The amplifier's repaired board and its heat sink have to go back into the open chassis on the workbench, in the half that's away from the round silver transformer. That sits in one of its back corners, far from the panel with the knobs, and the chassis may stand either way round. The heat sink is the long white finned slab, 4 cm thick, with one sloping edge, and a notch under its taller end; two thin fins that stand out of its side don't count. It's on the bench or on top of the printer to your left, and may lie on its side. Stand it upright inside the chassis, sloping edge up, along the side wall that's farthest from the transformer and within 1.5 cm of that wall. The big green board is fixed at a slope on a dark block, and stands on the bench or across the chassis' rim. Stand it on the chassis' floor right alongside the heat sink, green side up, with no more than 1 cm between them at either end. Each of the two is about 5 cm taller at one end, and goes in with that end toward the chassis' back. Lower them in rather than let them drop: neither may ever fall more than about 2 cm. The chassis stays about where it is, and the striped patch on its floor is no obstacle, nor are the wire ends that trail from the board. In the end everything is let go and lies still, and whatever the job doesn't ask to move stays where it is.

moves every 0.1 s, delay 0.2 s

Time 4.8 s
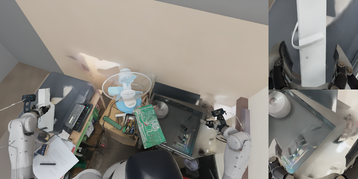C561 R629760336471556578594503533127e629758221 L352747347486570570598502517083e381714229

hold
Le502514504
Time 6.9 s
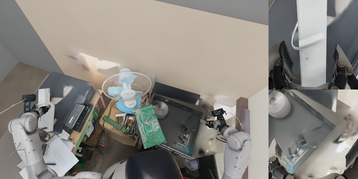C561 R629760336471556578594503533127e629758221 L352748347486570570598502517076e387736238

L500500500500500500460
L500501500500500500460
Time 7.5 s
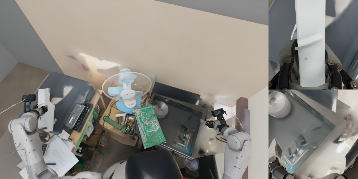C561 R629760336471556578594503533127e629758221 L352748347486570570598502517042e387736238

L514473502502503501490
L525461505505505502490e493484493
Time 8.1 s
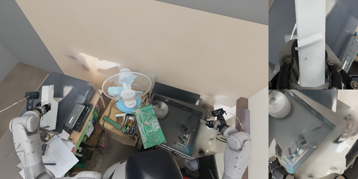C561 R629760336471556578594503533127e629758221 L365737348492567573600503508041e386733236

L571487504507514500490e500500490
L571490504506514500490e498495491
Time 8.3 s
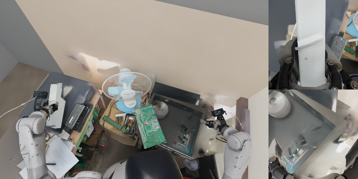C561 R629760336471556578594503533127e629758221 L379733348499564577600503499041e387735235

L569492503505513501490
L569492504505513501490
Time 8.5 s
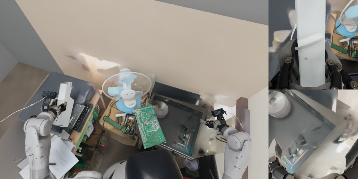C561 R629760336471556578594503533127e629758221 L393732349507561579599502489041e387736234

L571492503503513499490
L572492502502512498490
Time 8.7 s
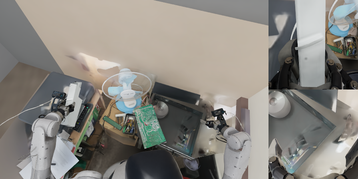C561 R629760336471556578594503533127e629758221 L406732349514559580598503481041e387735233

L572493502501511498490
L572495501499510497490
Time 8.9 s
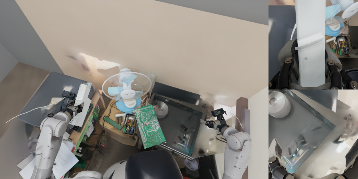C561 R629760336471556578594503533127e629758221 L421732349522558578596501472041e386733235

L571495501499509497490
L570496501499509497490
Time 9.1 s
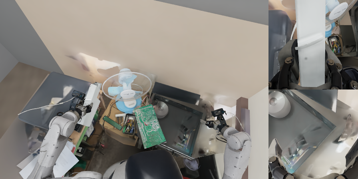C561 R629760336471556578594503533127e629758221 L435732348529559576594498466041e384729239

L570496500499509498490e500472540
L568496500498509498490e515511554
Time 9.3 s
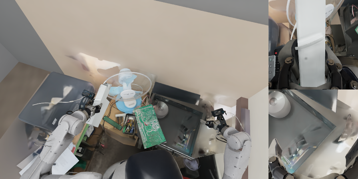C561 R629760336471556578594503533127e629758221 L450732348536559572591494460041e383722244

L575494501498509498490
L580493500499509497490
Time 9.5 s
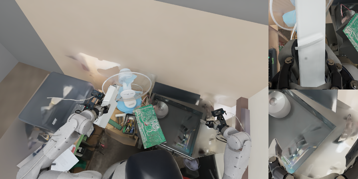C561 R629760336471556578594503533127e629758221 L462734347540561568589492456041e384719252

L574493501499507498490
L573495500498507498490
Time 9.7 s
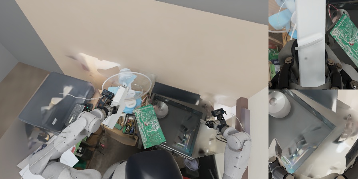C561 R629760336471556578594503533127e629758221 L478734346544563564586489451041e390725265

L572496500498506498490
L571497500498506499490
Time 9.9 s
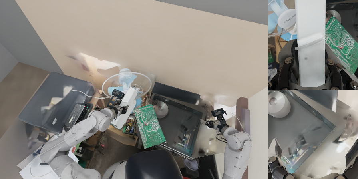C561 R629760336471556578594503533127e629758221 L492734345548564560584487447041e399728277

L571498500498506500490
L571499500499506500490
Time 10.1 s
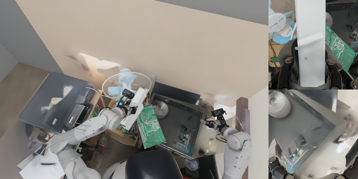C561 R629760336471556578594503533127e629758221 L506735344551565557582485444042e409729286

L571501500499507501490
L570503499500507501490
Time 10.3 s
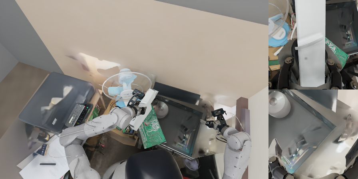C561 R629760336471556578594503533127e629758221 L521736343553567553579484441042e420729294

L570504500500507502490
L570505500500507502490
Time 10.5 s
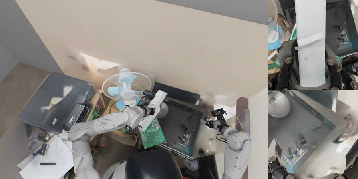C561 R629760336471556578594503533127e629758221 L535737342554568549576484437042e431728299

L569507501501508502490
L568509501502508503490
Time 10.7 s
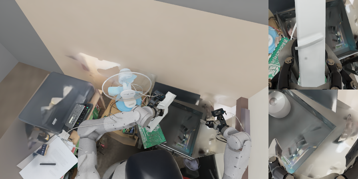C561 R629760336471556578594503533127e629758221 L549740341555570545573485433042e443727302

L566516499504510504490
L565520499506512504490
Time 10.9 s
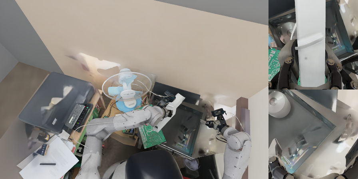C561 R629760336471556578594503533127e629758221 L563742340557571542569487429042e455725303

L556533499507512504490
L548542499507511505490
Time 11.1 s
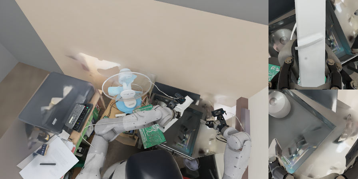C561 R629760336471556578594503533127e629758221 L576746339558572539563491423042e466724302

L526557500505508504490
L510564501505506502490
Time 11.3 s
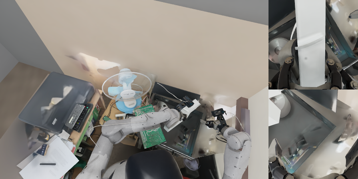C561 R629760336471556578594503533127e629758221 L587754338559571538556498417042e474725300

L497566504503502502490
L493562503
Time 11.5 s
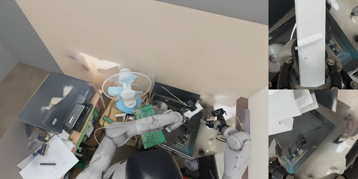C561 R629760336471556578594503533127e629758221 L592765337560571537550502414042e478728297

L495550503
L497541502
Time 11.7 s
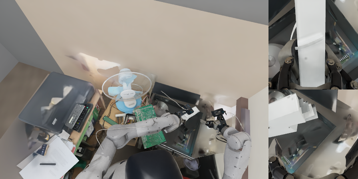C561 R629760336471556578594503533127e629758221 L591779338559572537549505413042e478733295

L500526502
L502516499
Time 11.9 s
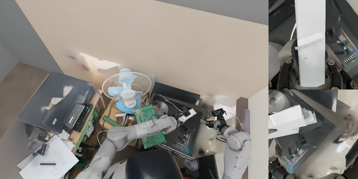C561 R629760336471556578594503533127e629758221 L589789339559572537550505413042e478737293

L504504500
L503498500
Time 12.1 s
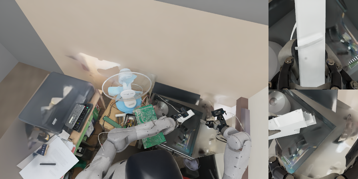C561 R629760336471556578594503533127e629758221 L589795339558572537550505413042e478739292

L504495500
L504494500
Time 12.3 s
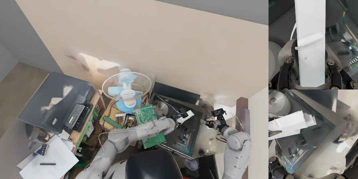C561 R629760336471556578594503533127e629758221 L589797339558572537550505413042e478739291

L504494501
L504494501
L503495501
L502496501
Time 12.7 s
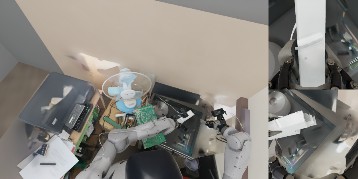C561 R629760336471556578594503533127e629758221 L589796339558572537550505413042e478739291

L501497501
L501498500
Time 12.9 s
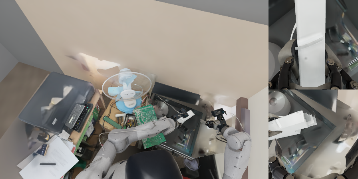C561 R629760336471556578594503533127e629758221 L589796339559572537550505413042e479739291

hold
hold
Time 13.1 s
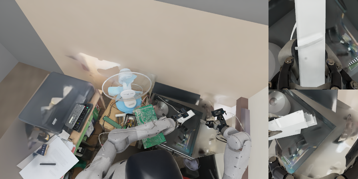C561 R629760336471556578594503533127e629758221 L590796339559571538550505413042e479739291

hold
L499507500
L499513500500500499490
L498517499
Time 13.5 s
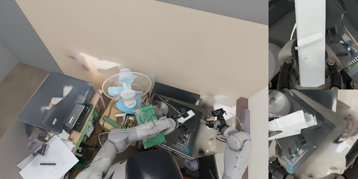C561 R629760336471556578594503533127e629758221 L590795339559571538550505413042e479740291

L498515498
L499509498
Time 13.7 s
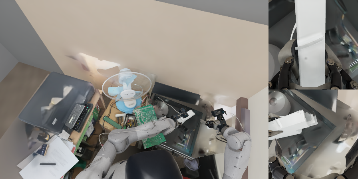C561 R629760336471556578594503533127e629758221 L590797339560570538550504413042e479740291

L500505498
L499505498
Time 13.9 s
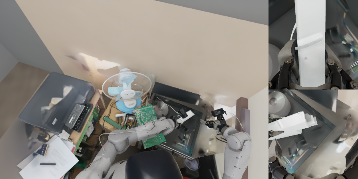C561 R629760336471556578594503533127e629758221 L590799339560570538550504413042e479741290

L498505498
L498505498
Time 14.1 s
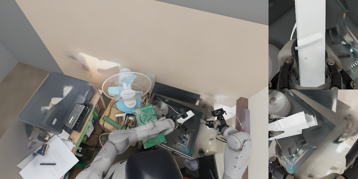C561 R629760336471556578594503533127e629758221 L590799339560570538550504413042e479741290

L498505498
L498504498
L498503499
